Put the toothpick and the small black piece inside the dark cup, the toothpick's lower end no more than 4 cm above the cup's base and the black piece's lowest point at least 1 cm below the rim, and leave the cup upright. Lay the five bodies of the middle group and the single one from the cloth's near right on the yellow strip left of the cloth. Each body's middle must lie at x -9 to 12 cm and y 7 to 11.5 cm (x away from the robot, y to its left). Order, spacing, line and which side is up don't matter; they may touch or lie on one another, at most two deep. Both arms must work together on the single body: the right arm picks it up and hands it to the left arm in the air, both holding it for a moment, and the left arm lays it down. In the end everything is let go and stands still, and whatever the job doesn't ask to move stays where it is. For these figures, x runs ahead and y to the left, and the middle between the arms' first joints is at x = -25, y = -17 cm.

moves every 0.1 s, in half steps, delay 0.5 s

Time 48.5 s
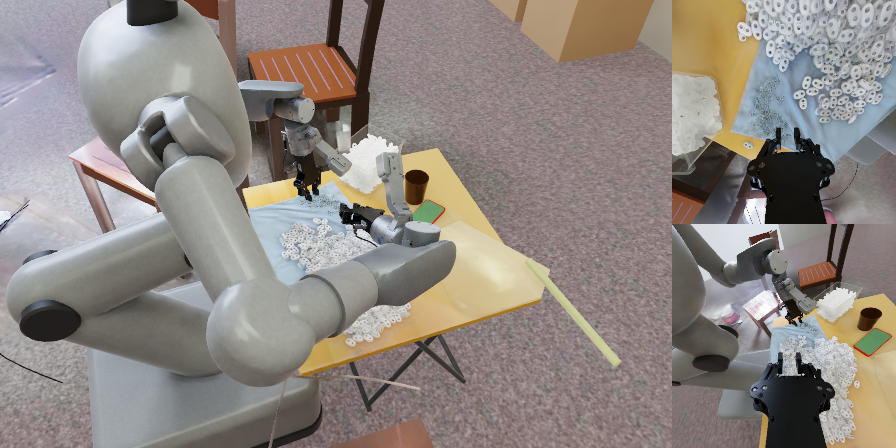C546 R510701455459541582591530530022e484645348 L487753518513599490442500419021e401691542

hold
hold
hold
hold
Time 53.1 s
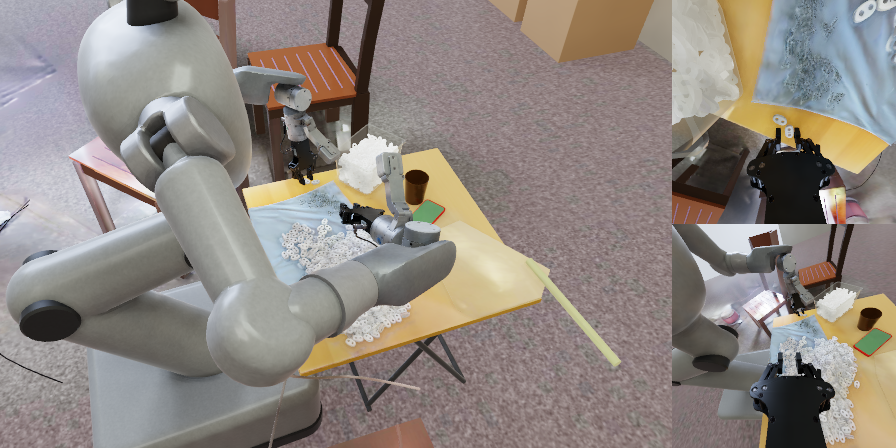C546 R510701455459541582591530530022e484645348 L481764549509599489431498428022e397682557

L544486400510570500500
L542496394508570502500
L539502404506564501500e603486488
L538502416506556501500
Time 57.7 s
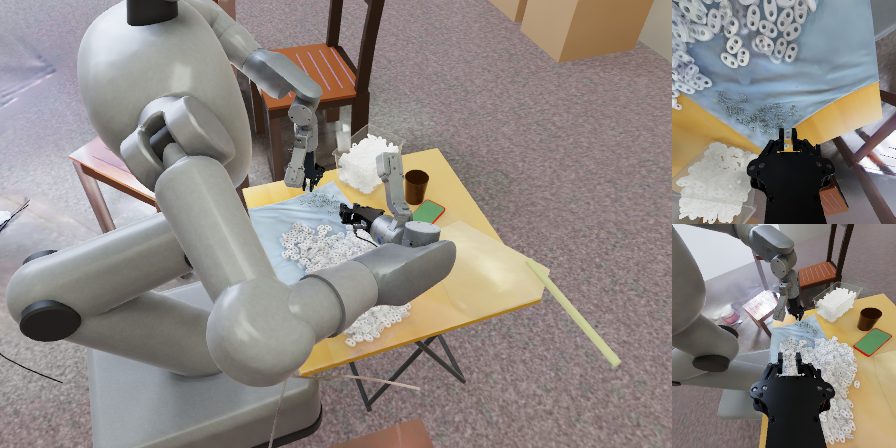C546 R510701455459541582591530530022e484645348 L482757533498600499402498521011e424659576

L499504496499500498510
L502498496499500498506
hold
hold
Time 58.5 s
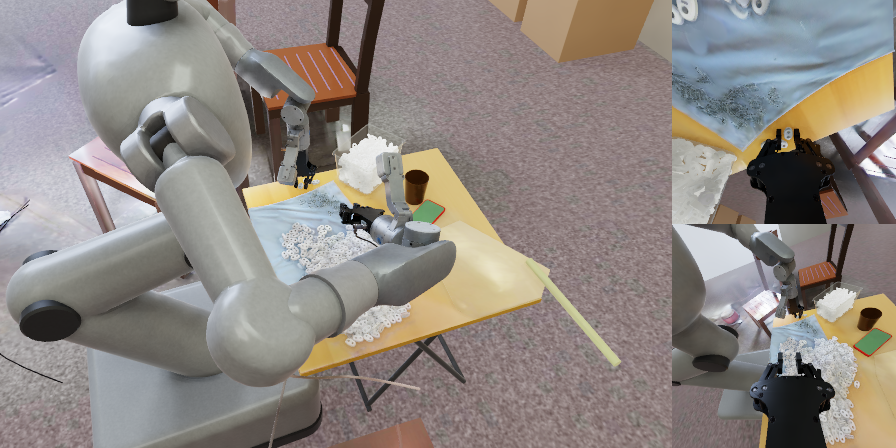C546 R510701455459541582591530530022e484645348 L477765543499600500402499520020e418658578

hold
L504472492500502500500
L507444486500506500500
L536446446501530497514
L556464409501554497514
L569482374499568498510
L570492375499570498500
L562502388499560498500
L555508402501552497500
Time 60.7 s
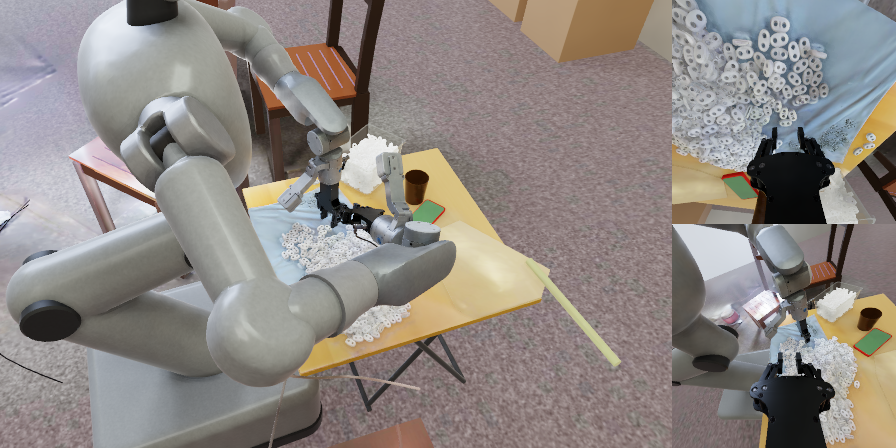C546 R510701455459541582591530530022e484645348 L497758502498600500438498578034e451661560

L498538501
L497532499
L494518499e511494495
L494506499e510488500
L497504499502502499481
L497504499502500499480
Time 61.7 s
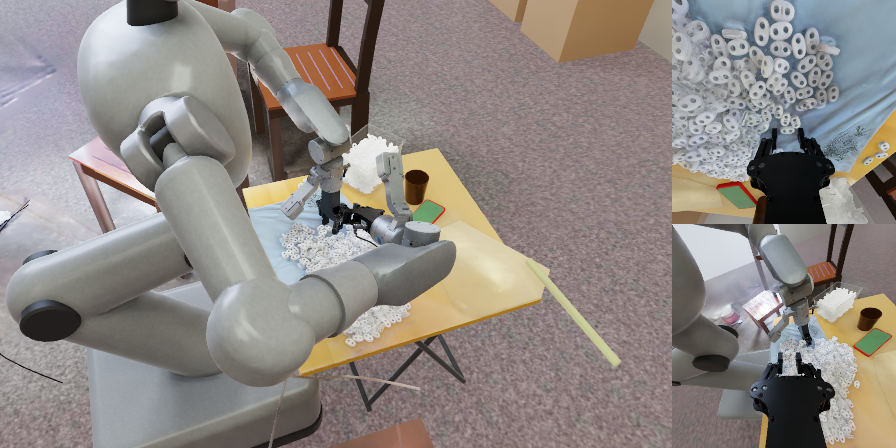C546 R510701455459541582591529530022e484645348 L498764502499600500438499578031e453662557

L498502501500500500505
hold
hold
L498500501500500500514
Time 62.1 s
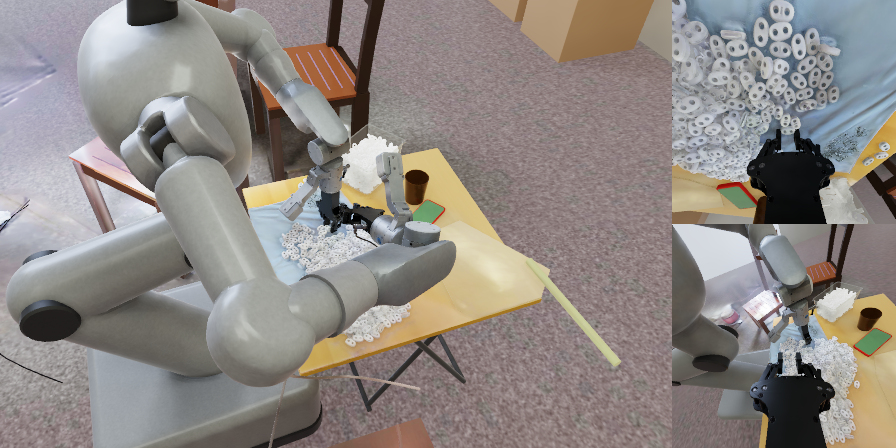C546 R510701455459541582591529530022e484645348 L498764502499600501438499578020e453662557

L500498500500500500506
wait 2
L496500498
L492500496
L495500496e513484498
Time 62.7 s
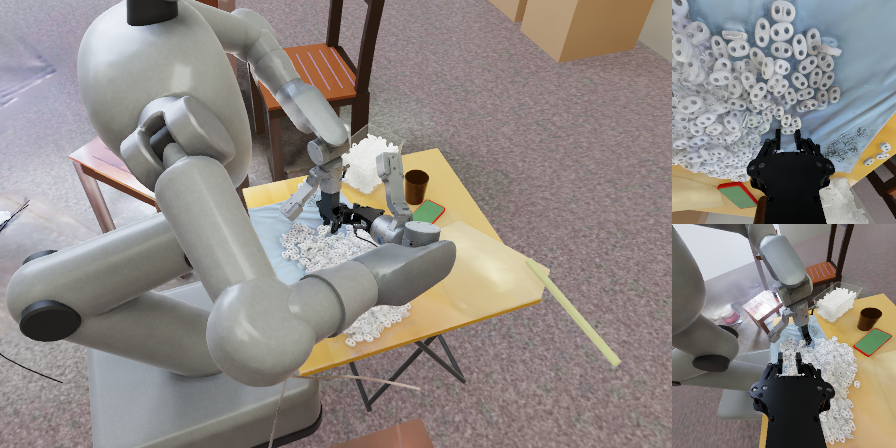C546 R510701455459541582591529530022e484645348 L498764502499600500438499578022e453662557

Le516482499
L500500500501502502490
L500502500500502500490
L502502499500500500492
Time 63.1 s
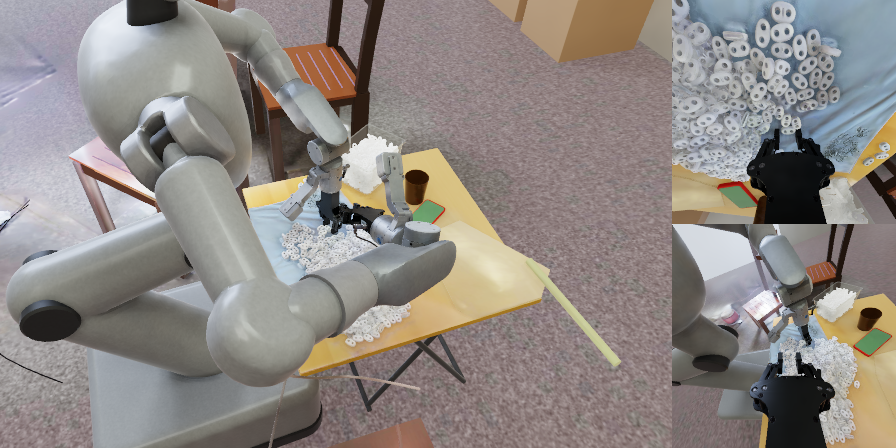C546 R510701455459541582591529530022e484645348 L498764501499600500438499578026e453662557

hold
hold
hold
L499500498500500500506
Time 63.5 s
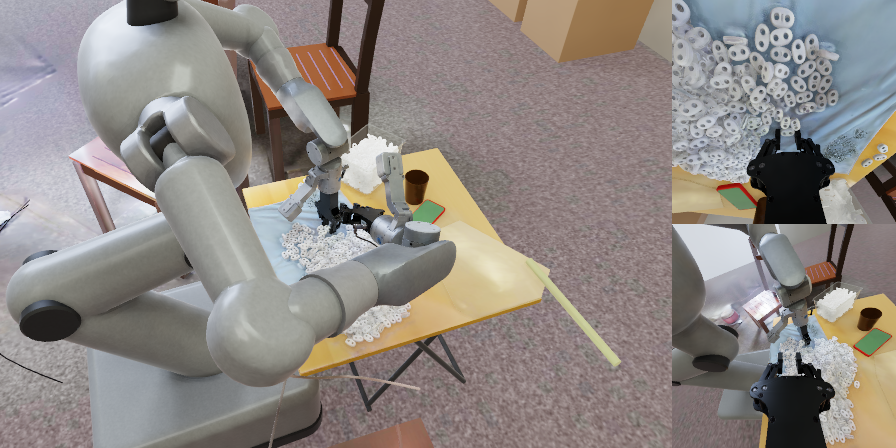C546 R510701455459541582591529530022e484645348 L497764501499600501438499578022e454660557

L497478502
L496456508
L480454545501484497500
L462462576501466497500
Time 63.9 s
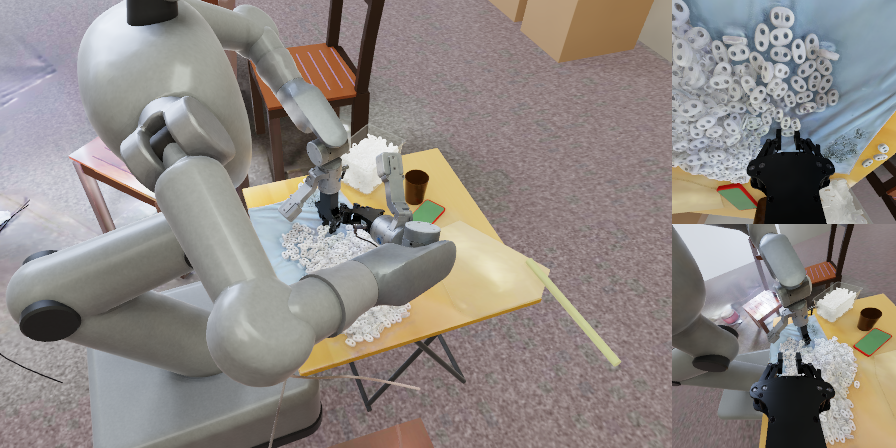C546 R510701455459541582591529530022e484645348 L497764501498600501438499578020e454660557

L440476604500452500500
L436480609500446500500
L431494612500444500500e398470564
L433506608500446500500
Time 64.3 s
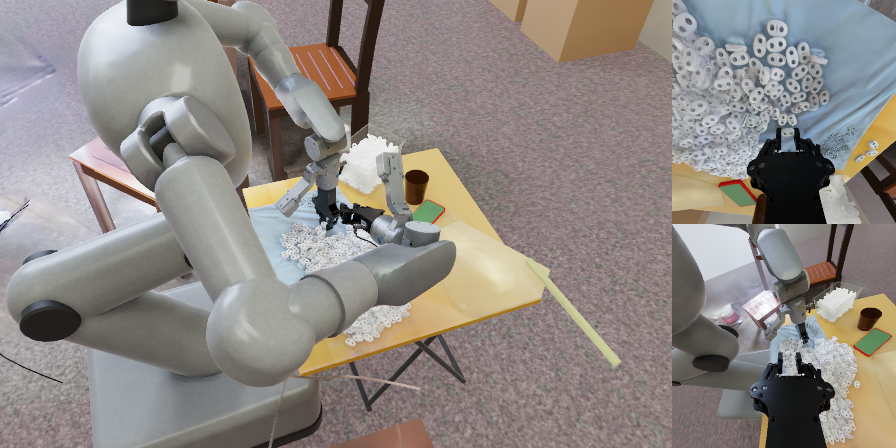C546 R510701455459541582591529530022e484645348 L495760503498600500436499577020e452658561

L436512599501452502500
L443514587499456503500
L460520566500474500500
L470530552500490500500
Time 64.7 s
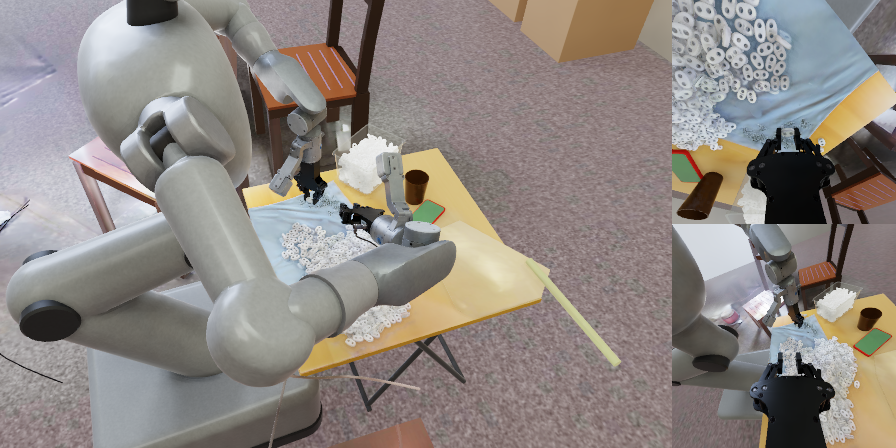C546 R510701455459541582591529530022e484645348 L484755522499600500414499552020e436653574

L484532526
L492532513
L499518498500500500514
L499506496500502500511e495510496
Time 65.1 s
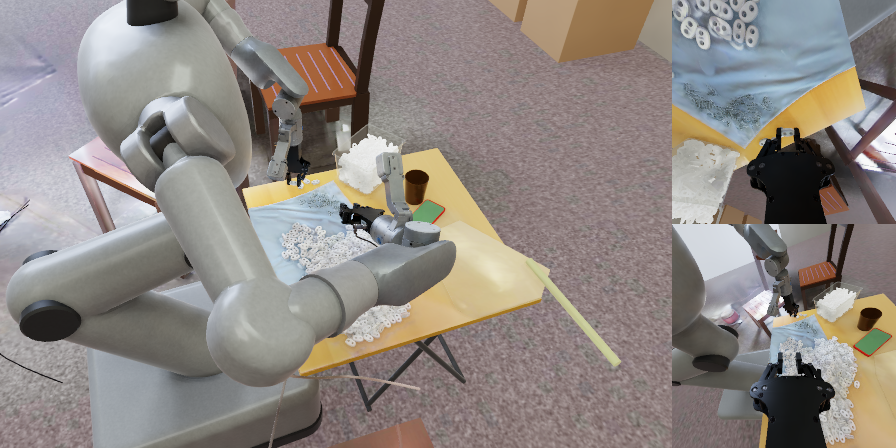C546 R510701455459541582591529530022e484645348 L472758540498600499403498522020e420649581

L503500498499502498508e494508499
L502500496
hold
hold
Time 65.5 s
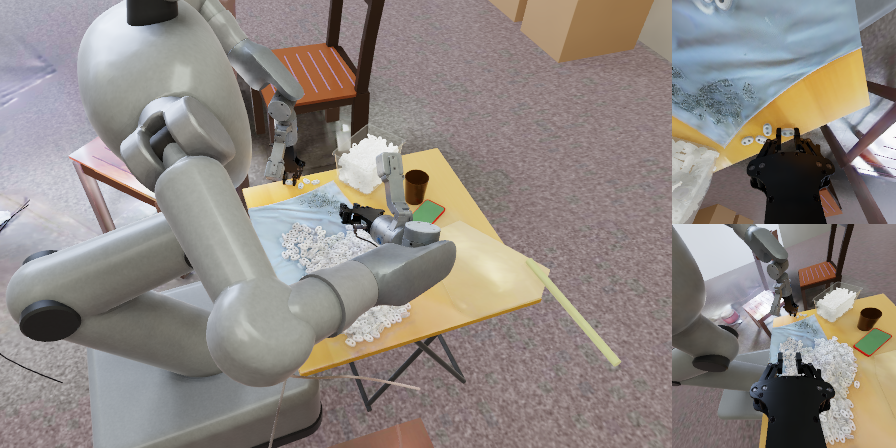C546 R510701455459541582591529530022e484645348 L469764545498600500402498520022e417649582

hold
hold
hold
hold
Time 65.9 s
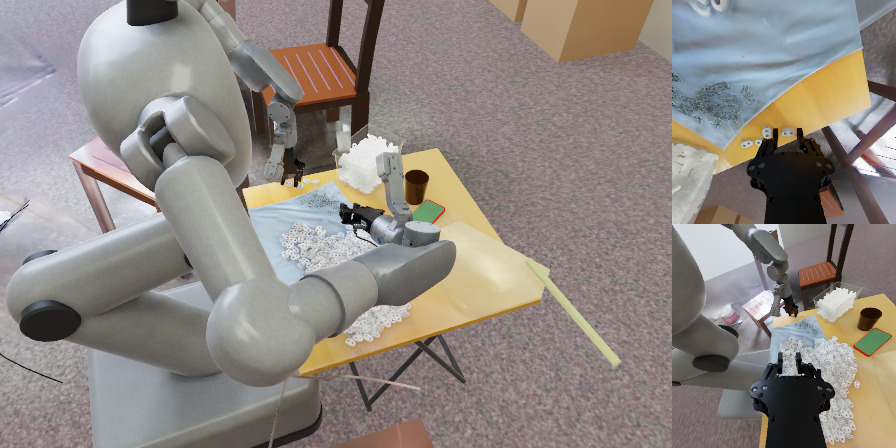C546 R510701455459541582591529530022e484645348 L469764545499600499402499520031e416650582

L504474495
L506450491
L529452454500482500500
L550466417499466498500
L563478380496462498500
L562486374497460499500
L560498375497460499500e565578436
L556508380496460498500e555582424
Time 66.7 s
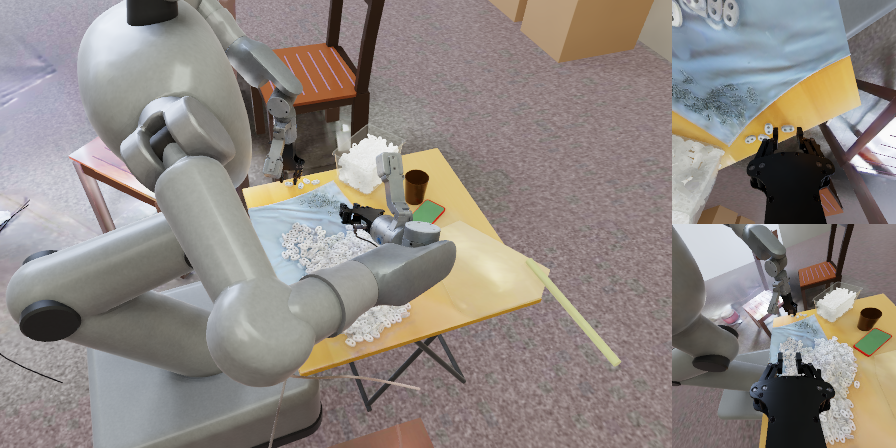C546 R510701455459541582591529530022e484645348 L469760544498600499402498521031e415648582

L542514391496466501500
L539512404496472501500
L534508426497484499500
L524508440
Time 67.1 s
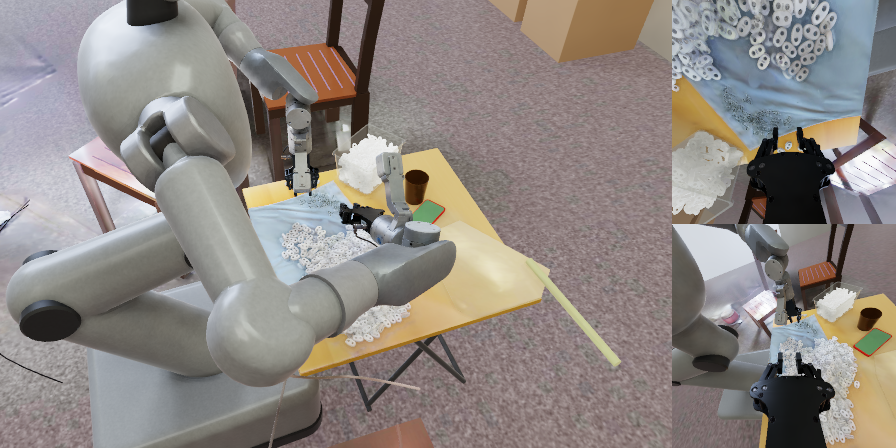C546 R510701455459541582591529530022e484645348 L482755523499600499401499488031e429658575

L515504468
L505500487
hold
hold
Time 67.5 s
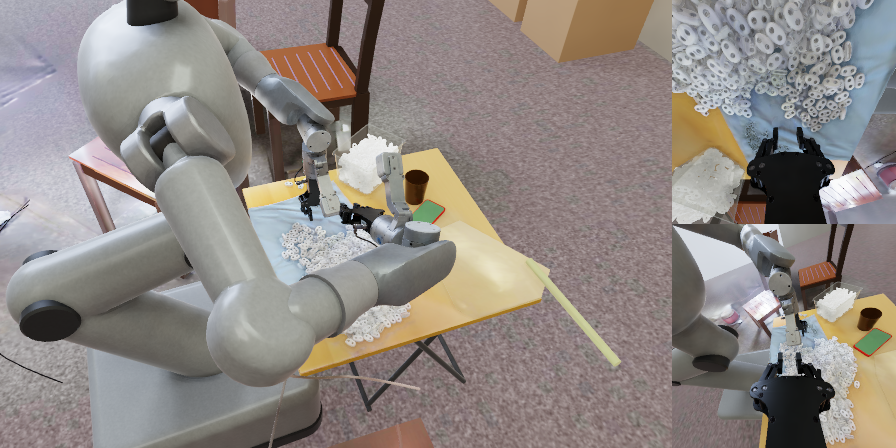C546 R510701455459541582591529530022e484645348 L491757504500600497406499466031e438670562

hold
L498516497498492501500
L495534496497484499500
L492538496498488501500
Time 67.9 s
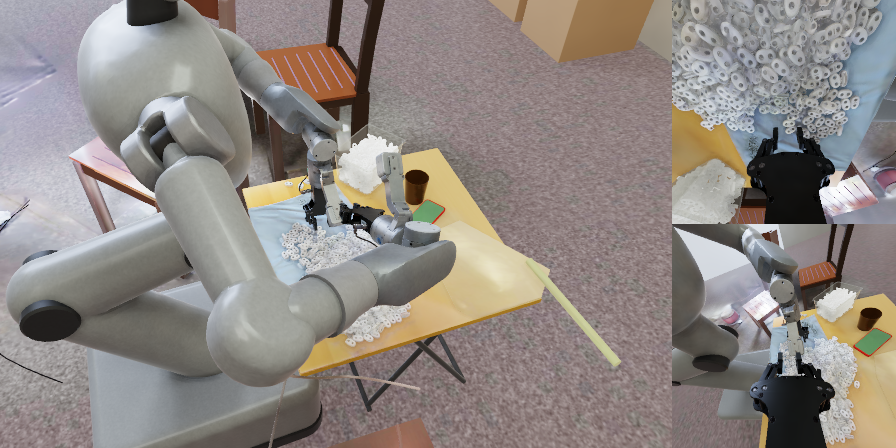C546 R510701455459541582591529530022e484645348 L493758498500600497406499465031e441673556

L489530495
L499514496
L499506498
L499504498500500500484
L499504498500500500484
L500504500500500500488
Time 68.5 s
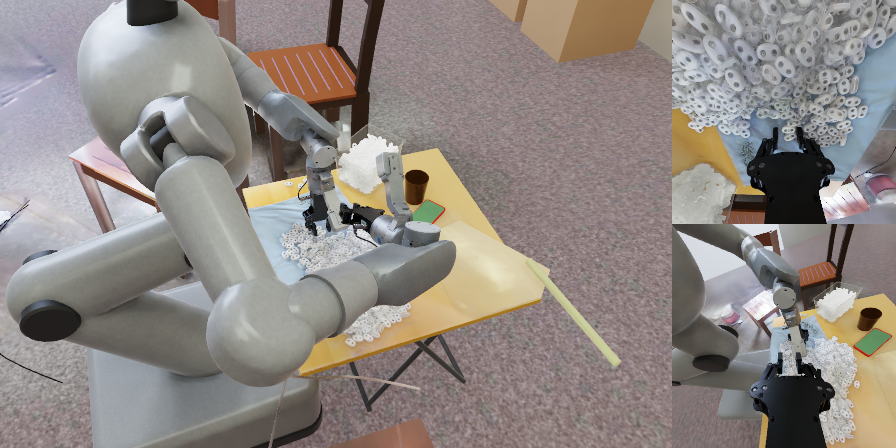C546 R510701455459541582591529530022e484645348 L493763498500600496409499459031e439676554

L500502500498500501495
L500502500500500500495
L498502501500500500495
L498502501500500500505
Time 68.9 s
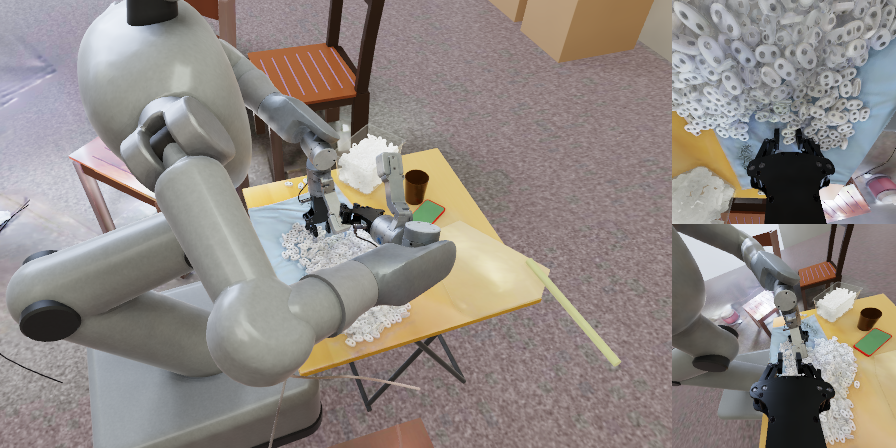C546 R510701455459541582591529530022e484645348 L493764498500600496409499459023e438677554

L495480503
L493458507
L475454541
L456464574
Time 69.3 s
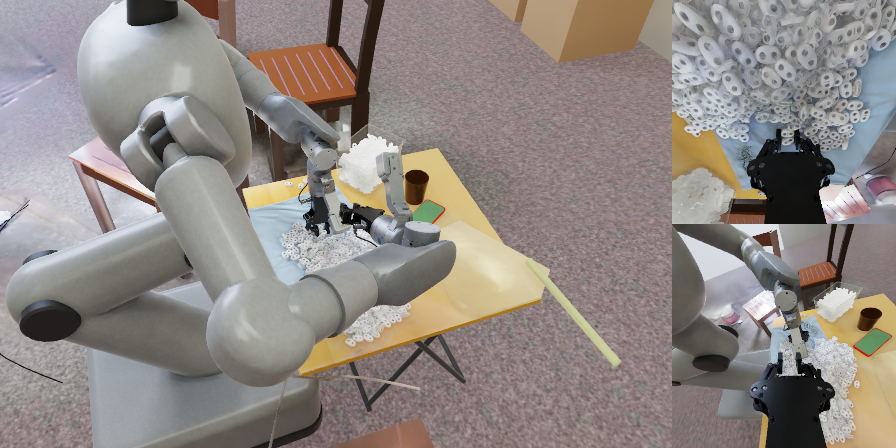C546 R510701455459541582591529530022e484645348 L493764498500600496409498459020e438677554

L435476600
L425482604
L424496605
L424506605
L429512592e404462534
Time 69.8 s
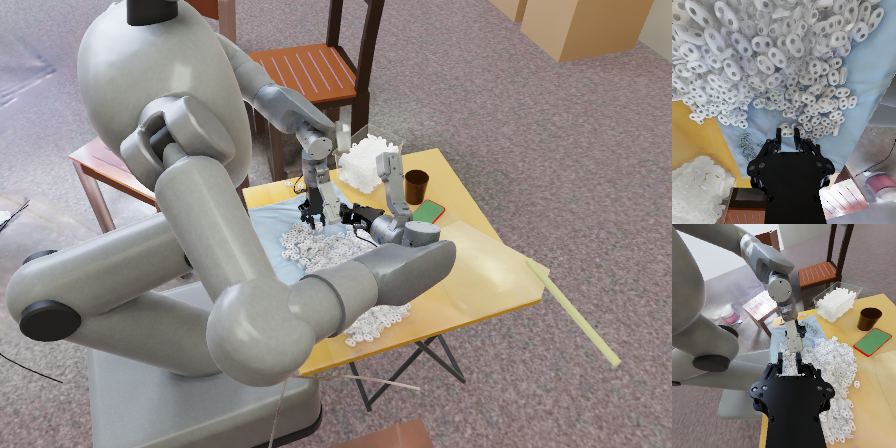C546 R510701455459541582591529530022e484645348 L489758502500600495409498459020e434674559

L436514584e416464523
L448524559
L460532549
L480532523
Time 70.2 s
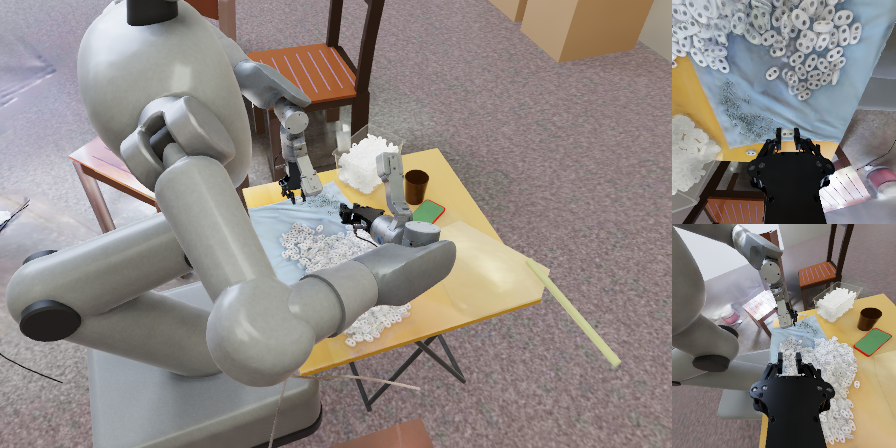C546 R510701455459541582591529530022e484645348 L475756521501600495409499459020e417666572

L491530511
L500516500500500500514
L499506498500500500510
L502500499500500500507
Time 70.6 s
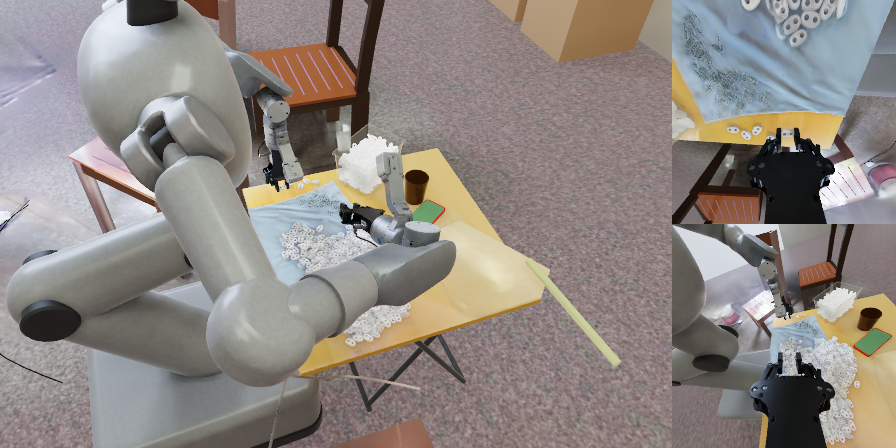C546 R510701455459541582591529530022e484645348 L465759535501600496409499459020e403660577

hold
hold
hold
hold
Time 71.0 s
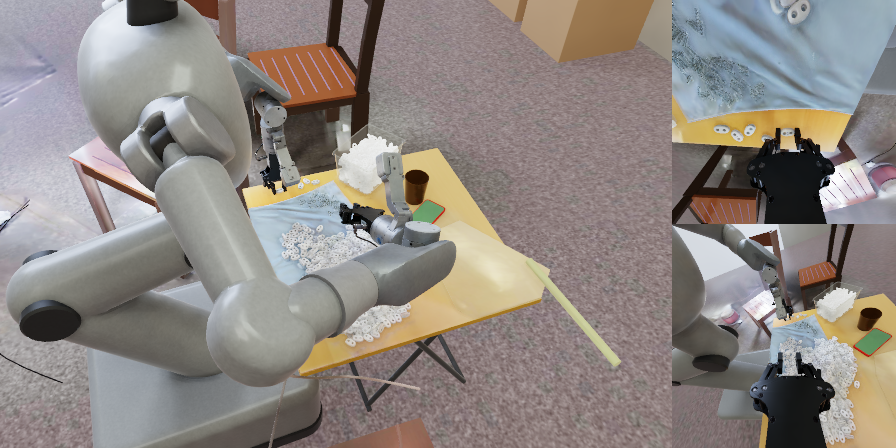C546 R510701455459541582591529530022e484645348 L463764538500600496409499458026e402661577

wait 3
L502476496
L506452491
L533454463501530497491
L557468437501558497491
L571478413501572497493
L575482415502572496500
L574494413502572499500
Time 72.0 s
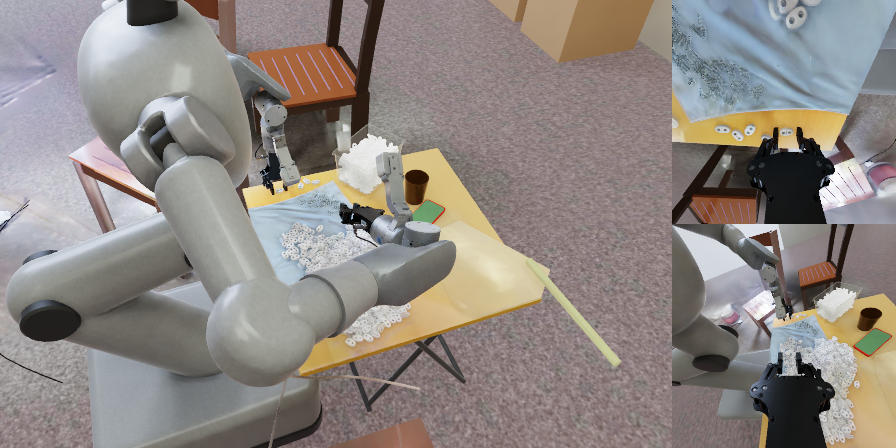C546 R510701455459541582591529530022e484645348 L463761537499600496409498459030e403661577

L573502415502572499500
L567506421502564499500
L558508429502558499500
L547508444501532497500e578490462
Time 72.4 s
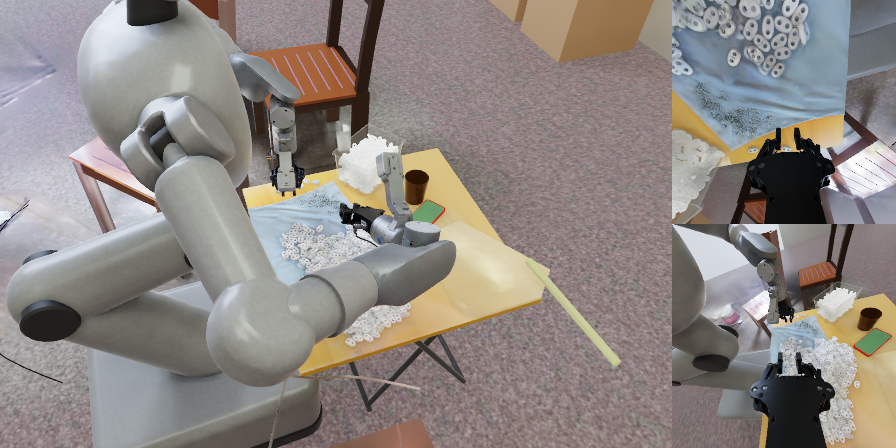C546 R510701455459541582591529530022e484645348 L470756527498600497400498491022e413662576

L538506453501508497500e565486468
L525502480
L509500492
hold
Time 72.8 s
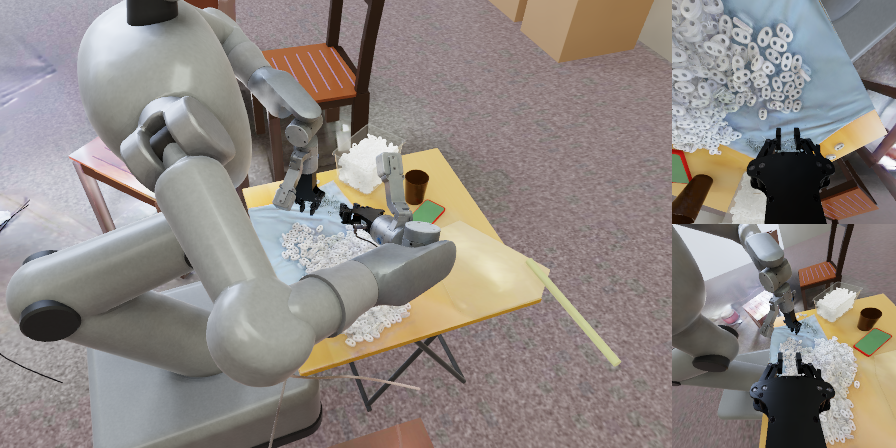C546 R510701455459541582591529530022e484645348 L484757508498600499411498545021e435665567

hold
hold
L503518501500492500500
L504534502499484503500
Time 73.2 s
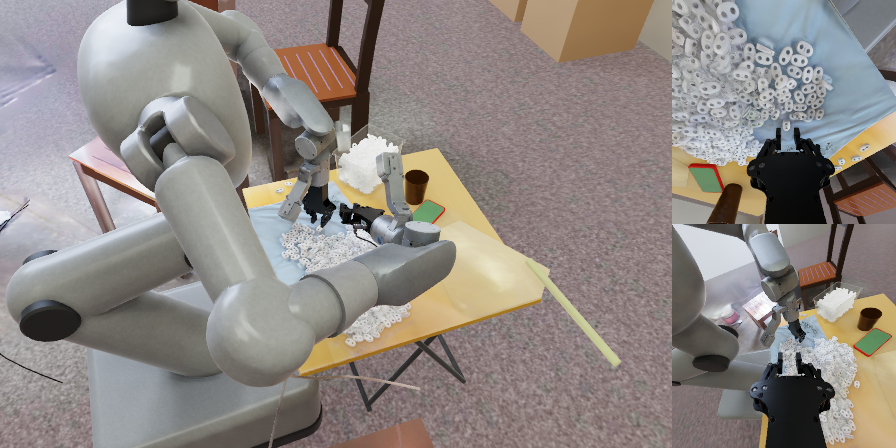C546 R510701455459541582591529530022e484645348 L490758500499600500415499552021e446664561

L499536498499488503500
L501528497e513498491
L499516496e514492495
L504504502
L501504502500500500487
L499506503500500500487
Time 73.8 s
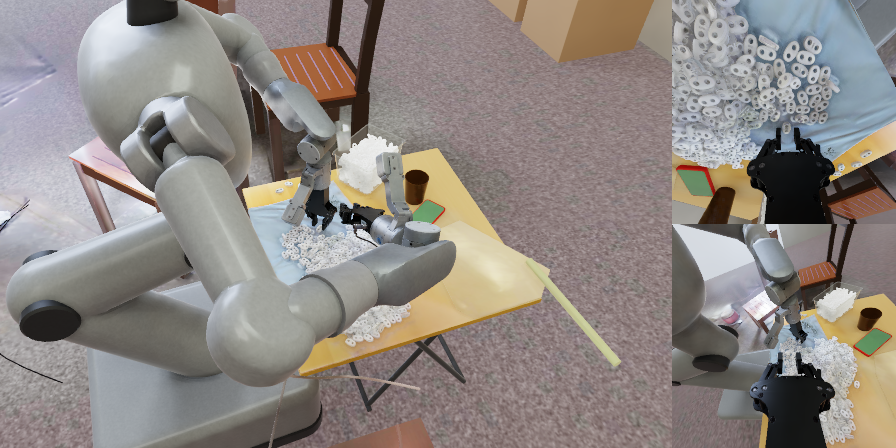C546 R510701455459541582591529530022e484645348 L491762501498600500412498547021e446666560

L498504501500500500492
hold
hold
hold
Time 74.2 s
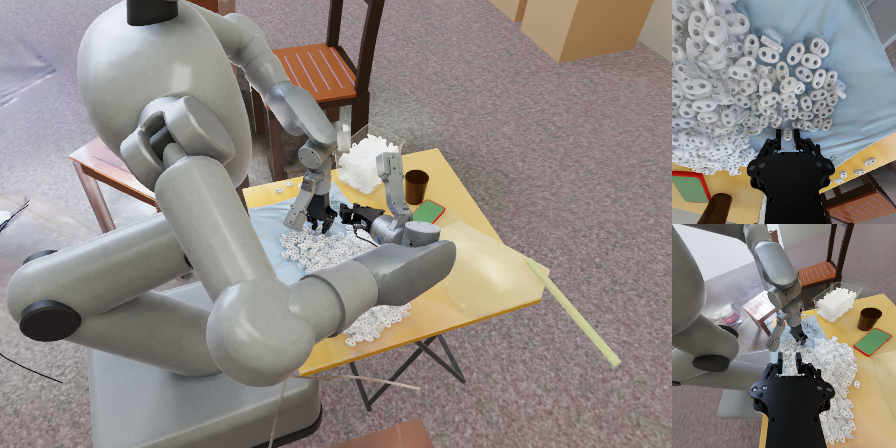C546 R510701455459541582591529530022e484645348 L491764500498600500411498546018e447666559

L497502499500502500504
L495480503
L490458507
L468454541500492500500
L445464569500484500500
L423476593500480500500e420454578
L414480594500478500500e407450573
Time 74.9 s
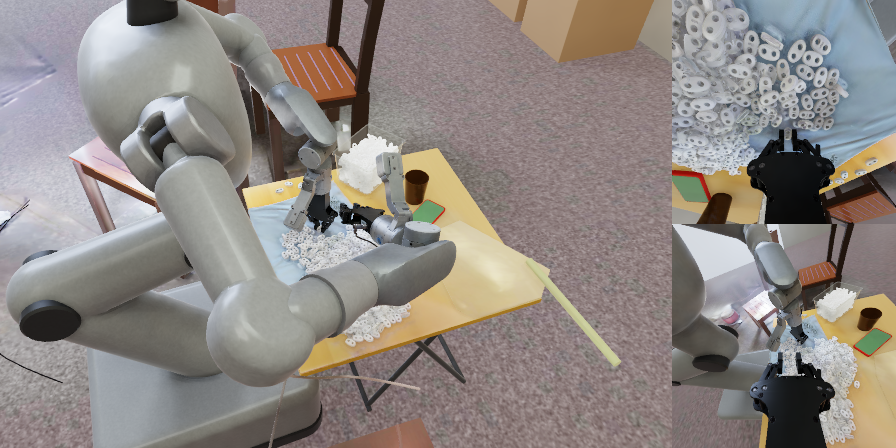C546 R510701455459541582591529530022e484645348 L491764501498600500411498546011e447665560

L411494604503476501500
L412506598500476500500
L413514588501480502500
L420514578501482502500
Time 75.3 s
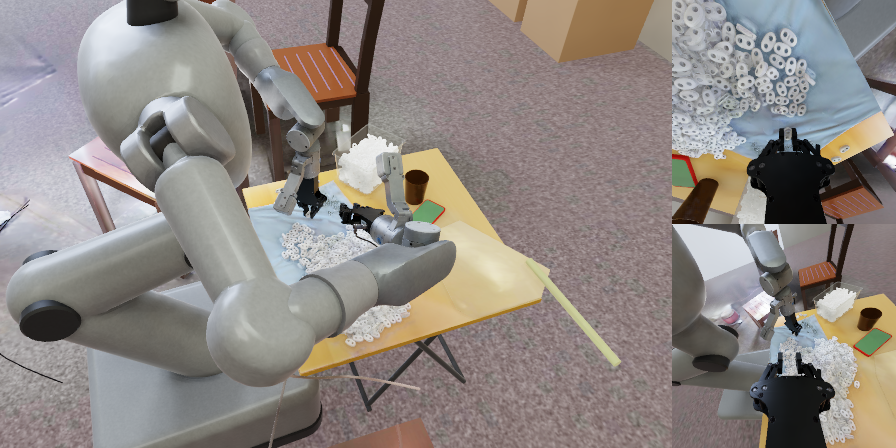C546 R510701455459541582591529530022e484645348 L482757509498600499409498541011e439660569

L440522558501490502500
L454530546
L475532524
L487532513
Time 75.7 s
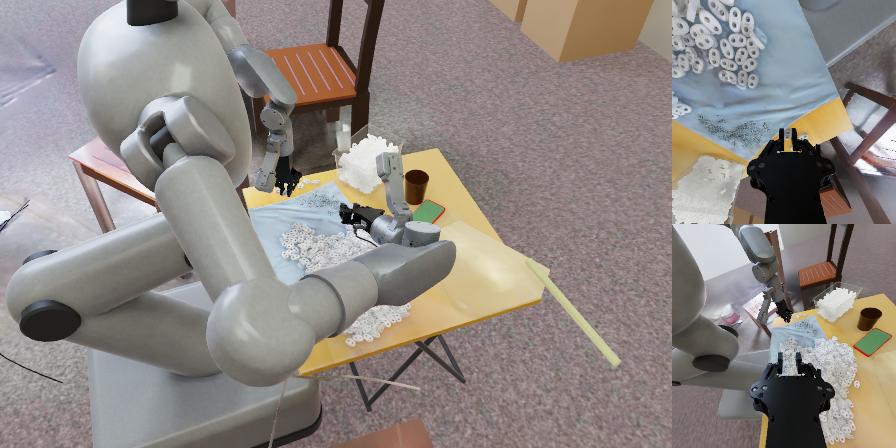C546 R510701455459541582591529530022e484645348 L466757528499600499403499526011e420652580

L498520501500500500514
L499508498498500501510e495510496
L501500497498500501506e492506498
hold
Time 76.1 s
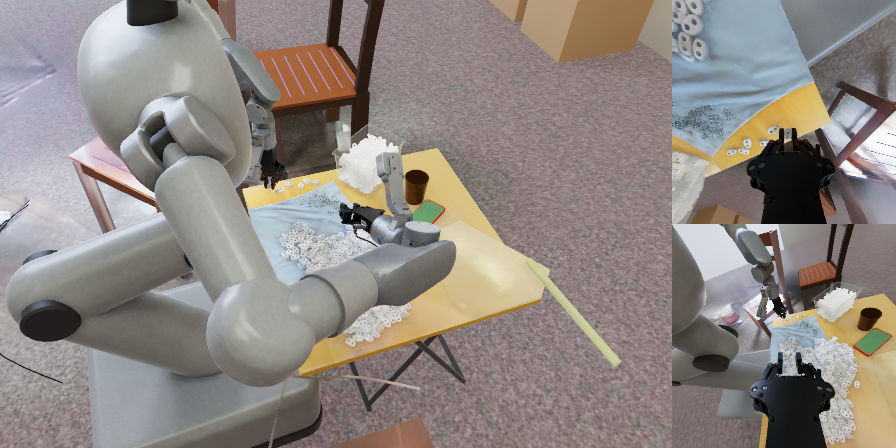C546 R510701455459541582591529530022e484645348 L456761539499600499402499520011e409648583

hold
hold
hold
hold
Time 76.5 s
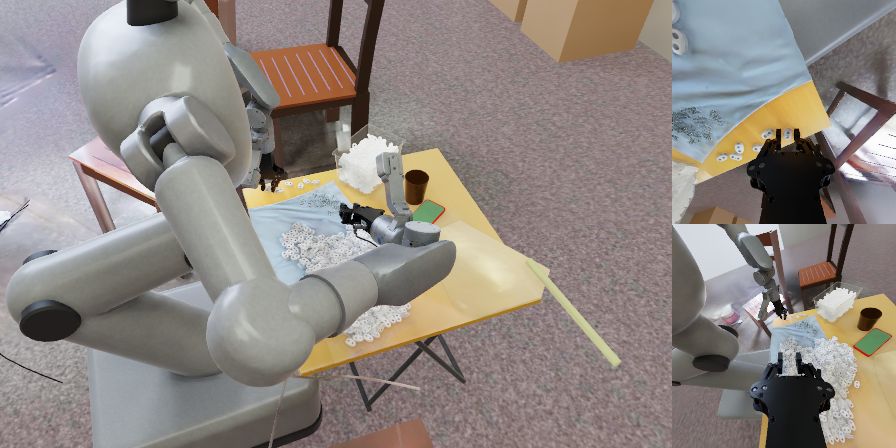C546 R510701455459541582591529530022e484645348 L455765540498600499402498520021e409649582

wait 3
L501478502
L501458502
L511436509
L517424518
L526426531
L529436536
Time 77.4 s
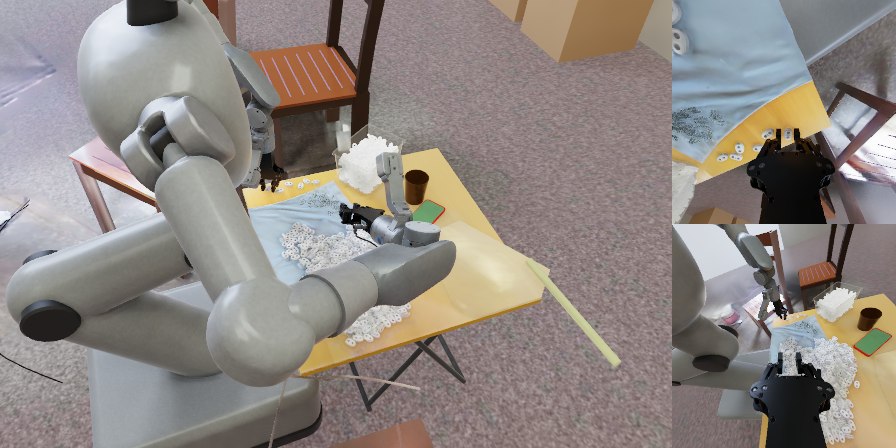C546 R510701455459541582591529530022e484645348 L454764540498600499402498520021e408649583

L528450534
L524458528
L515476514
L509490506
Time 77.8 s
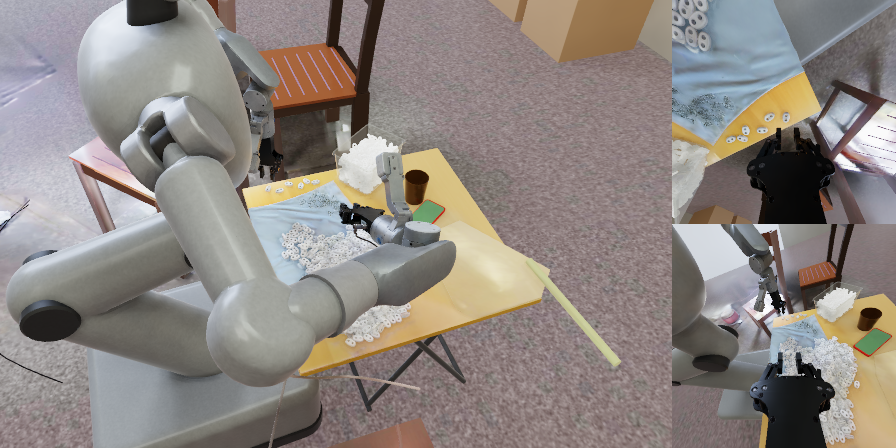C546 R510701455459541582591529530022e484645348 L455752542497600499402497520021e404643584

hold
hold
hold
hold
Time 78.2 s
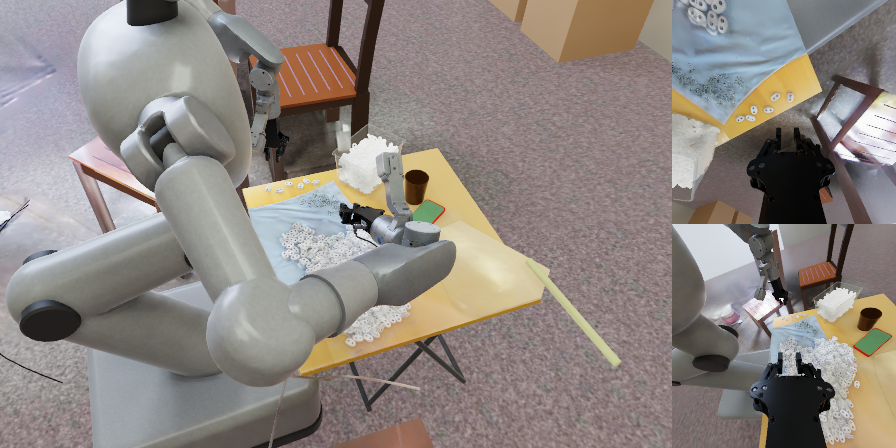C546 R510701455459541582591529530022e484645348 L459743547497600499402497520021e401638585

hold
hold
hold
hold
